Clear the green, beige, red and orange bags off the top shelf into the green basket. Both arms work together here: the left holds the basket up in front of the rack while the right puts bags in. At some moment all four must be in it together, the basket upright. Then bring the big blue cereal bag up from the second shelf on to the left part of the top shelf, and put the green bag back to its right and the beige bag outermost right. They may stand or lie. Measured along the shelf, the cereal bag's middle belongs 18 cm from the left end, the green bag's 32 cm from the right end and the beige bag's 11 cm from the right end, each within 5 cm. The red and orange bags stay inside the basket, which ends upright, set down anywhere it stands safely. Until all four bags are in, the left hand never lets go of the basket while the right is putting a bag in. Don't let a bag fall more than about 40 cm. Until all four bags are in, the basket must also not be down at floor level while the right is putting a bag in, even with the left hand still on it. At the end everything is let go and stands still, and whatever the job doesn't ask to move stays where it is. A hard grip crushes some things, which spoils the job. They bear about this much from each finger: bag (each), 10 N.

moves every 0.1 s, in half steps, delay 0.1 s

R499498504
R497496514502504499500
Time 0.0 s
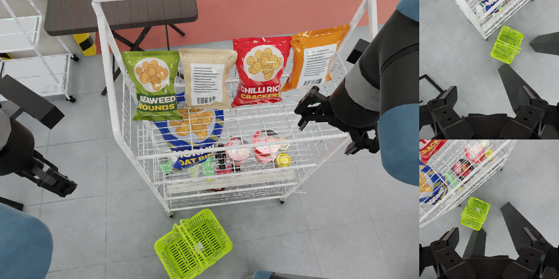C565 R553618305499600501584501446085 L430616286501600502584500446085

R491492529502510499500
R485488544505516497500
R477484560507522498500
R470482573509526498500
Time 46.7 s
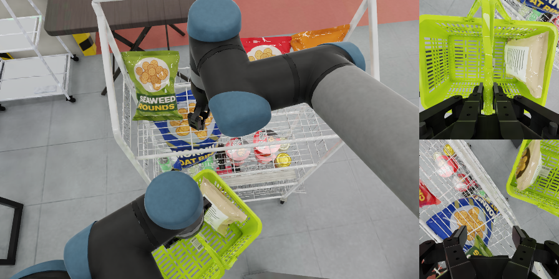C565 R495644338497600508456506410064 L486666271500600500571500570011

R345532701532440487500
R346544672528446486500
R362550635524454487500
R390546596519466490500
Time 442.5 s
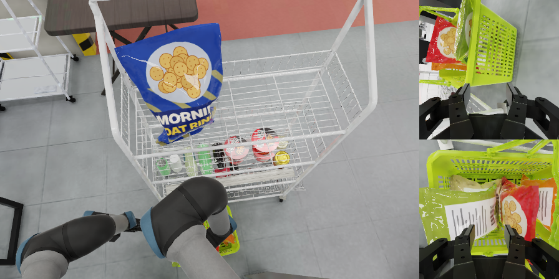C565 R478844282512599503596488524042 L418867294585553493447582477051

R469504490501498496500
R471504491
R473506493501500494500
R473506493501498494500
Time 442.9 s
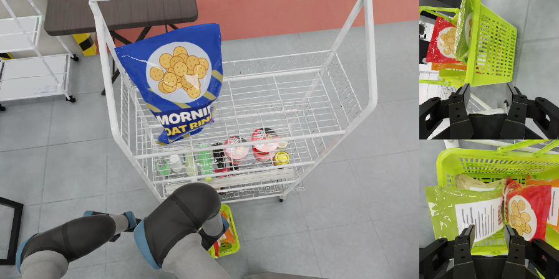C565 R473845280514599503596485525042 L418867294585553493447582477051

R469508492501498494500
R469508492501498496500
R469510492501500496500
R482508491
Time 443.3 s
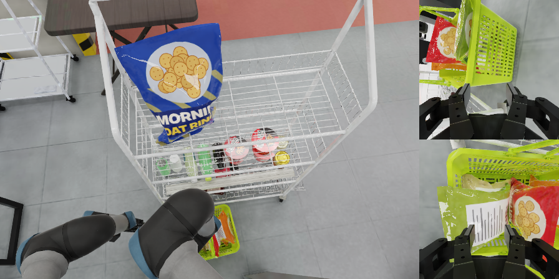C565 R467846279517598504595482525042 L418867294585553493447582477051

R484512490501498494500
R484516490501498494500
R476520488501498494500
R479520486501500494500
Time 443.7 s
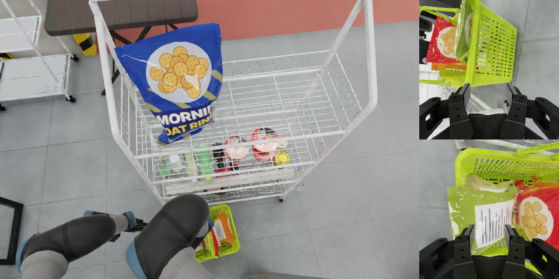C565 R462847278520598505594480526042 L418867294585553493447582477051

R481520487501498494500
R488516489
R490514489501498496500
R492514490
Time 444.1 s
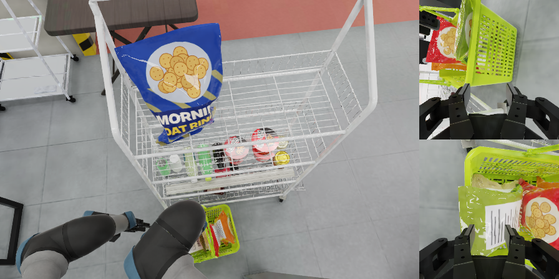C565 R458850276522597506594477527042 L418867294585553493447582477051

R490516491501500496500
R492516492501500496500
R492514492
R494514490499500496500
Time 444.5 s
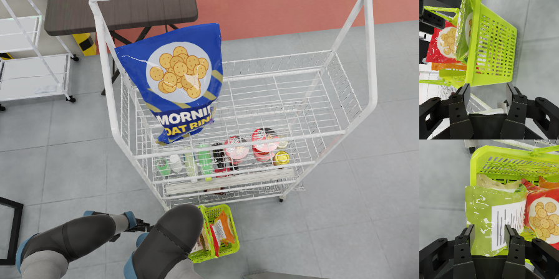C565 R455852275523597507593475527042 L418867294585553493447582477051

R494512490
R496512493501498496500
R496510493
R498510493
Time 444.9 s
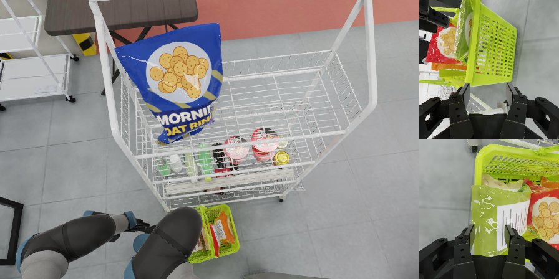C565 R453853275525597508593474527042 L418867294585553493447582477051

R499510494499500498500
R501510494
R501510494
R500508492501500496500
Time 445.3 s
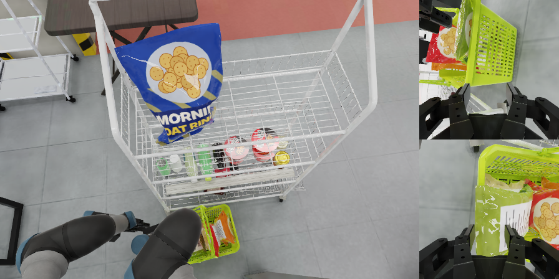C565 R451854274526596508592473527042 L418867294585553493447582477051

R500508492
R501508494
R503508495
R503508495
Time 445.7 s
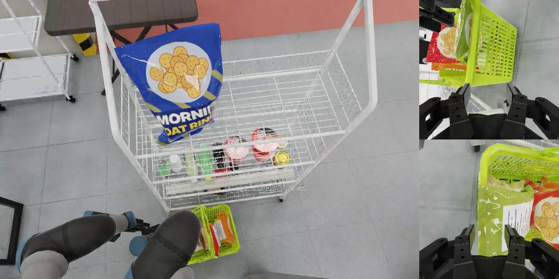C565 R451854274527596508592472527042 L418867294585553493447582477051

R501508494
R501508494
R501508494
R501508494
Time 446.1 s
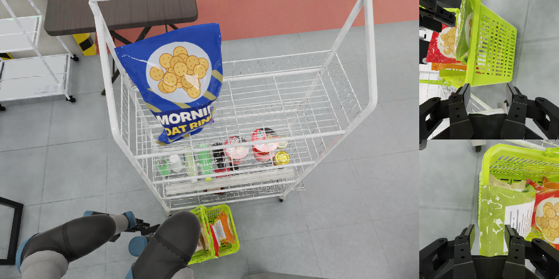C565 R450855274527596508592472527042 L418867294585553493447582477051

R501510494
R501508494501500496500
R503508495
R505506495
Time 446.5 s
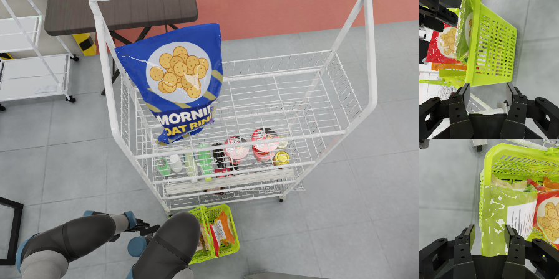C565 R449855273528596509592471527042 L418867294585553493447582477051

R507506496
R507506496
R507506496
R505504497
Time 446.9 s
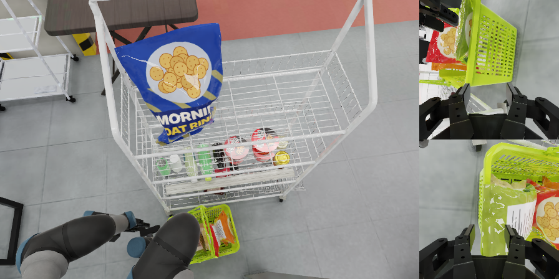C565 R449856273528596509592470527042 L418867294585553493447582477051

hold
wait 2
R502508500
R504514501
R506524499
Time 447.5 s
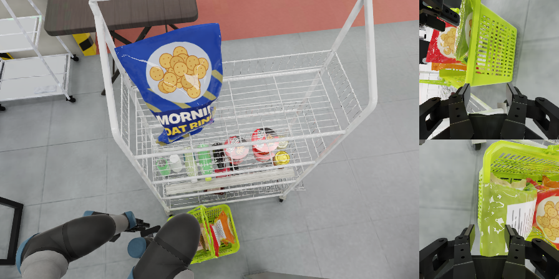C565 R450857273528595509592470527042 L418867294585553493447582477051

R510528502
R510526502
R511524505
R513524505
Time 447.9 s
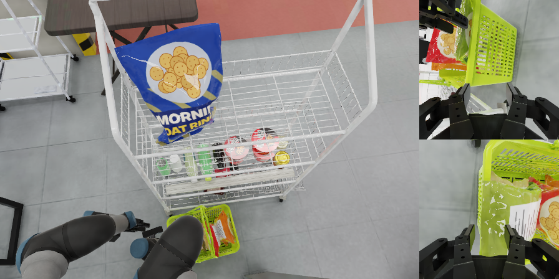C565 R451861272528595509591470527042 L418867294585553493447582477051

R517514506
R521500507
R523486508
R524482512
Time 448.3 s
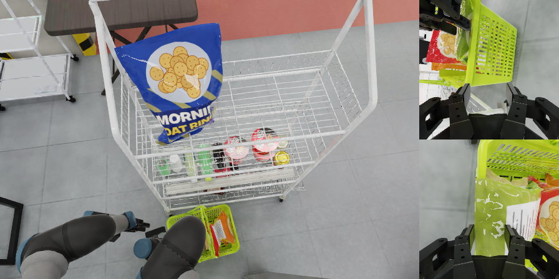C565 R454863273529595509591470527042 L418867294585553493447582477051

R521476514500500498500
R521476515501500496500
R515478514
R517478514501500494500
